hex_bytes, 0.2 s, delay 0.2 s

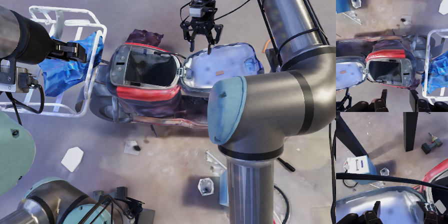R 70 587 534, -4 91 -41, -92 13 38, 62. L -254 349 322, 10 87 48, -98 1 18, 40. Camera 1397, -8 90 43, 100 9 0

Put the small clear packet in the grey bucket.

81378C7BE7EA83182A4B180080080080080080089B
